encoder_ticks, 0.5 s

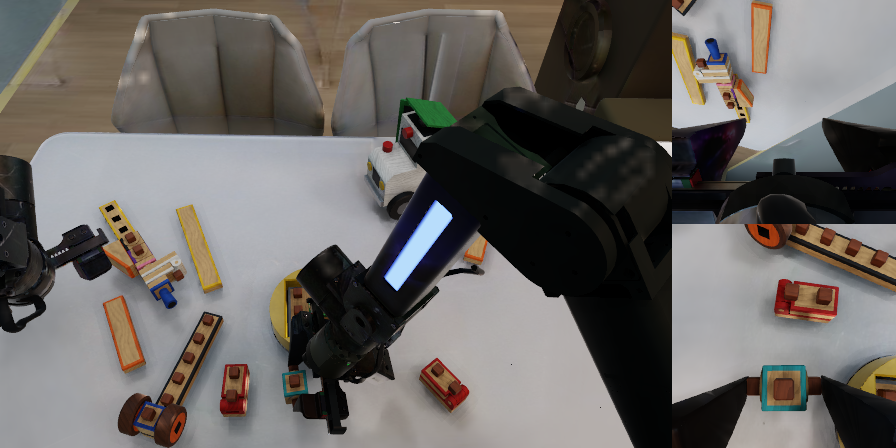R joints 37 134 60 4 -20 127, 273 51 58, 0 49 -87, 100 4 2, 57. L joints 5 99 46 -8 -12 -22, 365 335 197, 43 27 -86, -53 85 0, 79. Camera 5 27 702, 64 -7 -76, -11 -99 0
2468,3568,2731,2094,1819,3494,57,2102,3175,2576,1957,1906,1798,79

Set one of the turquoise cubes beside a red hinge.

2470,3626,2741,2143,1812,3512,17,2102,3175,2576,1957,1906,1798,80
